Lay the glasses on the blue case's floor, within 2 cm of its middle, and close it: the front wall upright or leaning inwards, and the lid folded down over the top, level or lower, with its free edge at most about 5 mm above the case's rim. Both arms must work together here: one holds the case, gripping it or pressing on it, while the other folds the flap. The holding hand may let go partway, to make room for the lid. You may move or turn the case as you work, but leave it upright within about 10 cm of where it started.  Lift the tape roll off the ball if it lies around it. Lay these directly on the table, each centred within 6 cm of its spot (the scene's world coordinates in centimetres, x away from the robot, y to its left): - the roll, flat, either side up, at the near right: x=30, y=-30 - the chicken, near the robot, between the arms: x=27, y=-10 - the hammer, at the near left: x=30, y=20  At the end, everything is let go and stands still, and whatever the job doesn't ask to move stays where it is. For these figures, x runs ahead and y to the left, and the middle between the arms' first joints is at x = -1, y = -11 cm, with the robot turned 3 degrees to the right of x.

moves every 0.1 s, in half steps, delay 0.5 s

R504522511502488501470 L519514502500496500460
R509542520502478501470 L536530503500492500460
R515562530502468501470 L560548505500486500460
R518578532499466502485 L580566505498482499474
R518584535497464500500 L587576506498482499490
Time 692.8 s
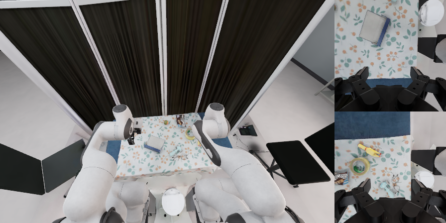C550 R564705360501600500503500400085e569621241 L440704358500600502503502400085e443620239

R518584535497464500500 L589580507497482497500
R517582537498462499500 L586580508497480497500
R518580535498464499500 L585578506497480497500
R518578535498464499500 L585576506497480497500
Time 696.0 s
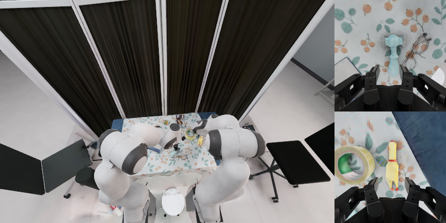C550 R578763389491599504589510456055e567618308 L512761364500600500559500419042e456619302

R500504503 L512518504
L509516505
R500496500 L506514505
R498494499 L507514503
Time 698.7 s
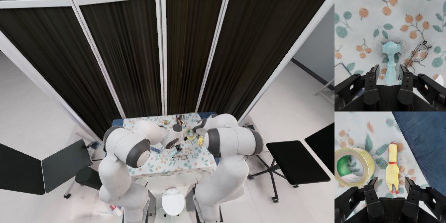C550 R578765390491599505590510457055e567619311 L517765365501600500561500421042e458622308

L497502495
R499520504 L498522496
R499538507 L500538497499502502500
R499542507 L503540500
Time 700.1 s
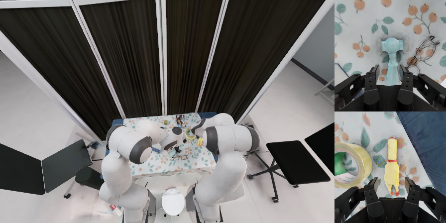C550 R577771388489599504589512457055e566621315 L515772364498600501559501419042e459624312

R506536518 L518526507
R505530519 L517522508
R504528521 L518520509
R504526521 L517518511
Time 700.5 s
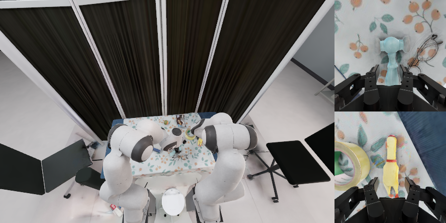C550 R577774388489599504589511457055e566623317 L514775364498600501559501419042e460625314

R505526519 L518518509
R505526517 L517518508
R505524509 L512514507
R505516504 L508510506
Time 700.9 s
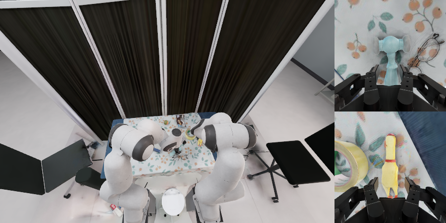C550 R577776388490599504590511457055e566624319 L514776363499600500559501419042e460626315

R502508501 L502502504
L500498503
R498492499 L497494500
R497488497 L498492499
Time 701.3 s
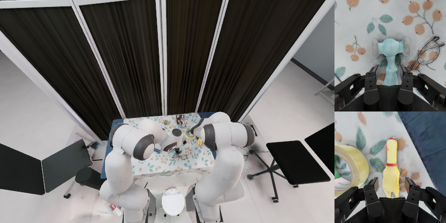C550 R578777390490599505590511457055e566625321 L516778364500600500559500419042e461627316

R498490496 L497494497
R498490496 L497494497
R498490496 L497494497
R498490496 L497494497
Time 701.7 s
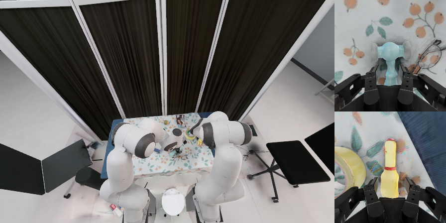C550 R578780390491600504590510457055e565627324 L517779365500600499559499420042e462629318

R498490496 L497494497
R498492496 L497494497
R498494493 L497494497
R499498492 L497494497
R499500492 L495496496
R499500494 L495498493
L495500493
L497500495
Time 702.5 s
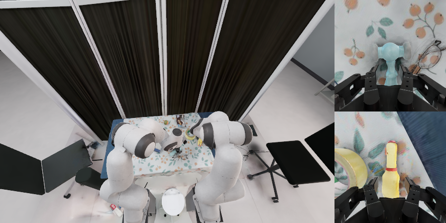C550 R578779391491599505590510457055e565626323 L517779365500600500559500420042e462628318

hold
hold
hold
hold
